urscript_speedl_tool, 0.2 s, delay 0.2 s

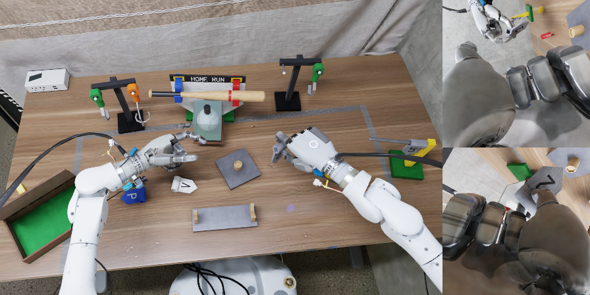R 170 839 452, -28 81 52, 34 59 -73, 20, tips -47 -145 238, -45 -174 238, -21 -138 141, 0 -139 138, 20 -145 131. L -61 805 417, 96 -4 -29, 27 47 84, 65, tips -59 123 237, -58 201 237, -21 140 139, 0 142 135, 20 148 127. Camera 1030, 0 88 47, 100 0 0

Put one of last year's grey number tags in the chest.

speedl(in_tool([-0.250, -0.110, 0.041, -0.07, -0.69, -0.45]), a=5) # right
rq_move(255) # right
set_thumb([0.000, 0.000, 0.000]) # right
set_index([0.000, 0.000, 0.000]) # right
set_middle([0.000, 0.000, 0.000]) # right
set_ring([0.000, 0.000, 0.000]) # right
set_little([0.000, 0.000, 0.000]) # right
speedl(in_tool([0.008, 0.003, -0.001, 0.00, 0.02, -0.02]), a=5) # left
rq_move(71) # left
set_thumb([0.000, 0.000, 0.000]) # left
set_index([0.000, 0.000, 0.000]) # left
set_middle([0.000, 0.000, 0.000]) # left
set_ring([0.000, 0.000, 0.000]) # left
set_little([0.000, 0.000, 0.000]) # left
